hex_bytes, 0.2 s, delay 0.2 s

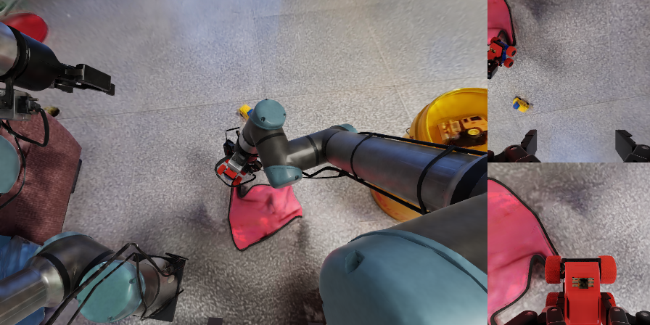R -69 714 331, -32 94 4, -79 -30 53, 38. L -336 347 343, 4 89 45, -99 -1 12, 87. Camera 876, -6 90 43, 100 6 0

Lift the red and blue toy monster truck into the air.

75A9B17326CD858954FF580080080080080080001C
